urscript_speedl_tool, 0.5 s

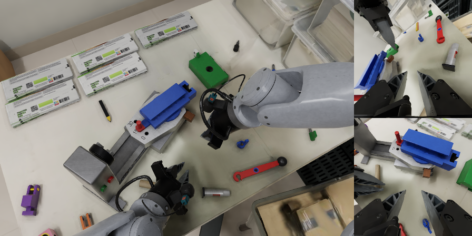R 73 704 328, -42 89 16, 39 2 92, 36. L 14 749 239, 40 54 74, 44 60 -67, 22. Camera 809, 0 89 46, 100 0 0

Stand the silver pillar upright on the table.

speedl(in_tool([-0.095, -0.068, -0.025, 0.18, 0.27, -0.25]), a=5) # right
rq_move(141) # right
speedl(in_tool([0.000, 0.000, 0.000, 0.00, 0.00, 0.00]), a=5) # left
rq_move(184) # left
